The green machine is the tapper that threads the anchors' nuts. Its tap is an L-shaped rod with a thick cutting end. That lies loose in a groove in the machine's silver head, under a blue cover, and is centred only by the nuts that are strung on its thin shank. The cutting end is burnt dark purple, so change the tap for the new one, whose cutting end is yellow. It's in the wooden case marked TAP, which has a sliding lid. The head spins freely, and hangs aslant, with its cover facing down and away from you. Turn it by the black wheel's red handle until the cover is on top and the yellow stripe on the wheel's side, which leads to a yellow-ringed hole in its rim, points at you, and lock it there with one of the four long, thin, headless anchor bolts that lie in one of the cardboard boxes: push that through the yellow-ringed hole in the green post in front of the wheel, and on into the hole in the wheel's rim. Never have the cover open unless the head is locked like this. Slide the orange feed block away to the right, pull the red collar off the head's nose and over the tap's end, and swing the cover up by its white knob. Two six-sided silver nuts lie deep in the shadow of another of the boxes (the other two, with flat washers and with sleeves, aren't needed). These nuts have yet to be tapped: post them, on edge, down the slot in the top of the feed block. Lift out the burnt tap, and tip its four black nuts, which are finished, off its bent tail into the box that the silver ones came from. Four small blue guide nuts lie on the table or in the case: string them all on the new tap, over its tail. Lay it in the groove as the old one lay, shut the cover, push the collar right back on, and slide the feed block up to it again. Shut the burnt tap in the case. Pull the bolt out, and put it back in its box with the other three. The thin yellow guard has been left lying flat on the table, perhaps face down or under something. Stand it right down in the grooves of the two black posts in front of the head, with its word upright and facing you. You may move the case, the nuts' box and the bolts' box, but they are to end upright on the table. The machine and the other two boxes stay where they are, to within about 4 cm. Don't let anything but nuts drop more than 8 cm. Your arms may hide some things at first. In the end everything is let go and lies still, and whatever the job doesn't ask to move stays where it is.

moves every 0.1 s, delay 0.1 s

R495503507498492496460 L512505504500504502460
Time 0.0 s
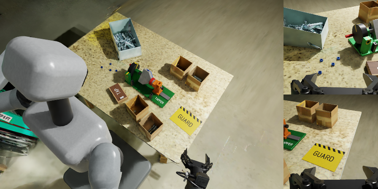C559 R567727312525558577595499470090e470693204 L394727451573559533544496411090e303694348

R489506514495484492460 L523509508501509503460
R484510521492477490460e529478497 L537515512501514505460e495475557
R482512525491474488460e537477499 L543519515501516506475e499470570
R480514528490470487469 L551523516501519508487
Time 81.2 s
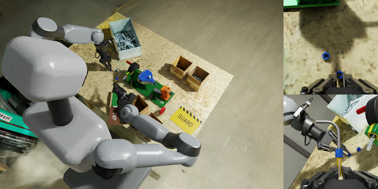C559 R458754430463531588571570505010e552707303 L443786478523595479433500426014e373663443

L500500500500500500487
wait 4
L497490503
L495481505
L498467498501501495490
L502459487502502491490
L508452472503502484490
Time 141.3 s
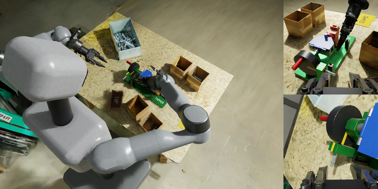C559 R486755438439559553562577486045e554669317 L446731446578560481477499403039e317687407

R475514519485510514500
R475515518491506509500e495548512
R477512513496502506500
R479508510500501505500
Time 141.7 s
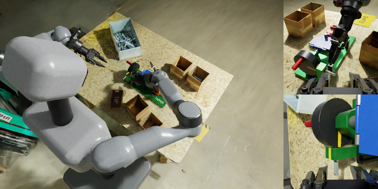C559 R479762445437559551546581463045e551679326 L446731446578560481477499403039e317687407

R484508508
R484506507e495523505
R489503504e497520501
R492499501
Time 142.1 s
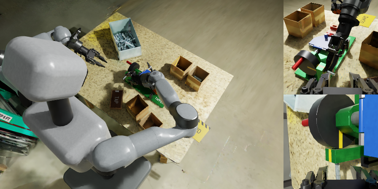C559 R475766448437558551545581462045e549687328 L446731446578560481477499403039e317687407

R496498499
R496497499
R496497499
R497498499
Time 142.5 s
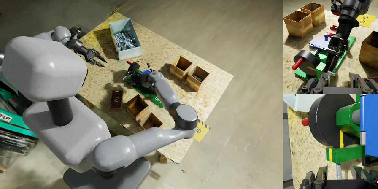C559 R474766449437558551544582462045e549689328 L446731446578560481477499403039e317687407

R498499500
R498499500
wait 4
R500500500500500500460
R500500500500500500460
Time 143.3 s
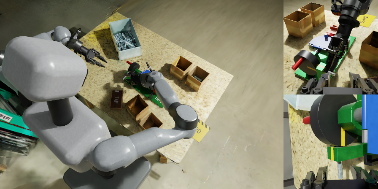C559 R473765448436557551544582463040e549689328 L446731446578560481477499403039e317687407

R500500500500500500465
R500500500500500500485
R500500500500500500491
R500500500500500500491
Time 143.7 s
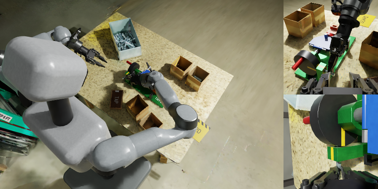C559 R473765448436557551543582463009e549689327 L446731446578560481477499403039e317687407

R500500500500500500491
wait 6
R495500494
R490500488
R484500481
R483501479e504516484
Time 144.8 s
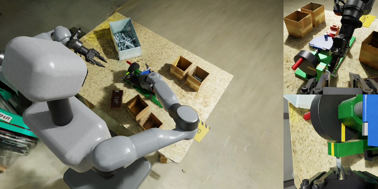C559 R471765446436557552543582463009e550690326 L446731446578560481477499403039e317687407

R481500476e504520480
R479499474
R486496472505494496491
R495493472510488491491
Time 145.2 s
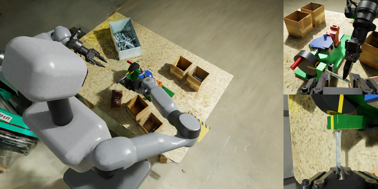C559 R463765437436557551545582465009e552693319 L446731446578560481477499403039e317687407

R508488476515483486491e508490480
R515486479518479483491e508484482
R520483481519477483491
R522484480519476482491
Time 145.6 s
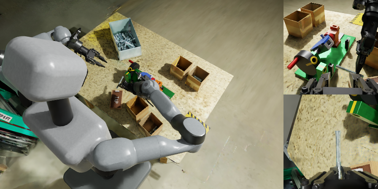C559 R464760427434559546566575499009e554689313 L446731446578560481477499403039e317687407

R523485479518476482491
R523485478518476482491e505459488
R525486477517476481491e503452489
R529488475516475479491
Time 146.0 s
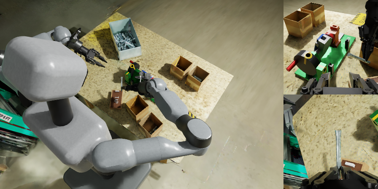C559 R471754417433564538574551543009e557679307 L446731446578560481477499403039e317687407

R529487475516474481491
R529489474515474482491
R531491472514473481491e497462485
R531491472513473481491e496463484
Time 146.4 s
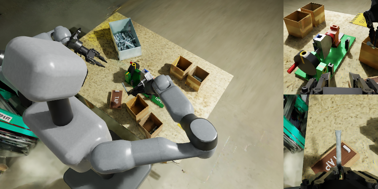C559 R481751406439574528559518579009e557666301 L446731446578560481477499403039e317687407

R535493470512472480491
R535494470511472481491
R536497469509472481491
R535498469508472481491
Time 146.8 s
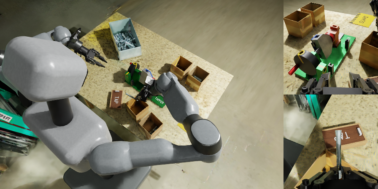C559 R494749393451585518521492597009e555655295 L446731446578560481477499403039e317687407

R536500469507471481491
R535501469505471481491
R535502469504471481491
R534503470503470481491
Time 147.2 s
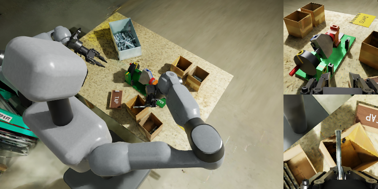C559 R508750379471595508474484595009e554650289 L446731446578560481477499403039e317687407

R531504473502473482491
R528504475501475483491
R520503480500482488492
R514502486500488492491
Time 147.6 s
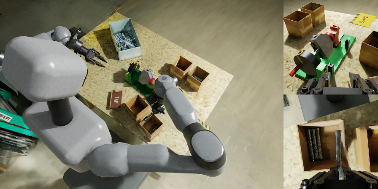C559 R521752369493600504437493577009e553648284 L446731446578560481477499403039e317687407

R507501493500494496491
R502500497e498495498
hold
hold
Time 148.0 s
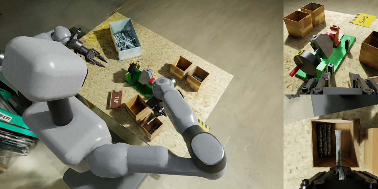C559 R523752366498600503431497572009e553647282 L446731446578560481477499403039e317687407

hold
hold
R495502496502500499491
R490505491503500498491
R490509491
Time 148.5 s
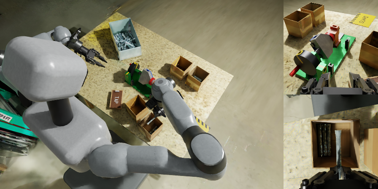C559 R522753365500600505431496572009e553647281 L446731446578560481477499403039e317687407

R494512494
R498514497e500499504
R499515498e500499506
R501518498
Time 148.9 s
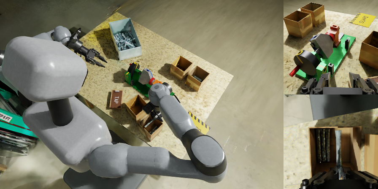C559 R520757364500600506431495572009e553648280 L446731446578560481477499403039e317687407

R500522499
R499529498
R500534498
R500533496
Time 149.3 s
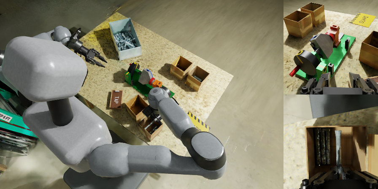C559 R520766364500600507431495572009e554650284 L446731446578560481477499403039e317687407

R499528496
R499523498
R500520498
R501517498
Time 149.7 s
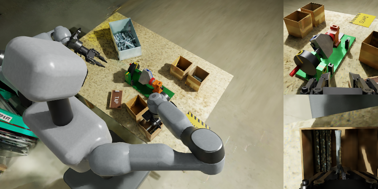C559 R519777363500600506431496572009e555654288 L446731446578560481477499403039e317687407

R501515499
R500514500
R500514499
R501509499
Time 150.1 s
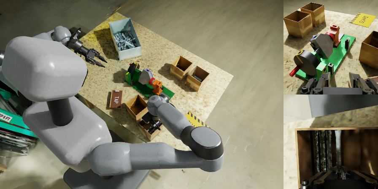C559 R519782363500600506431496572009e556656290 L446731446578560481477499403039e317687407

R501504499
hold
hold
R501500501500500499514
R501500501500500499511
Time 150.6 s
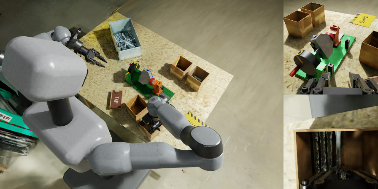C559 R519784363500600506431496572009e556657291 L446731446578560481477499403039e317687407

R501500500500500499509
hold
hold
hold
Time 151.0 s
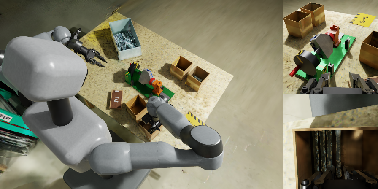C559 R519784363501600506431496572018e556657291 L446731446578560481477499403039e317687407

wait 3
R500490500
R500481500
R500472502
R501468503
R501459504
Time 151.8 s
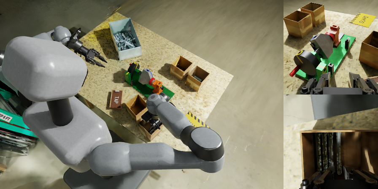C559 R519777362501600505431497572018e555654288 L446731446578560481477499403039e317687407

R501451504
R506448507504500500500
R510449508505499501500
R534465516513499504500
